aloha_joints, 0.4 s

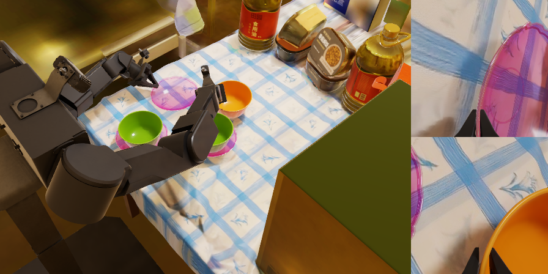R joints -53 -13 48 -27 -13 18 30, 616 140 60, 51 44 -74, 80 -55 23, 8. L joints 19 -19 13 67 57 1 -69, 500 344 37, 55 -48 -68, 26 -68 69, 3. Camera -105 -686 1169, 40 49 -77, 77 -63 1
[0.330, -0.336, 0.220, 1.161, 1.002, 0.018, -1.199, 0.03, -0.929, -0.221, 0.844, -0.467, -0.226, 0.312, 0.523, 0.08]

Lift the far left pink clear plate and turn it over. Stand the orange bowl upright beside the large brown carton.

[0.336, -0.356, 0.213, 1.322, 1.013, 0.162, -1.291, 0.00, -0.940, -0.158, 0.867, -0.683, -0.323, 0.294, 0.681, 0.00]
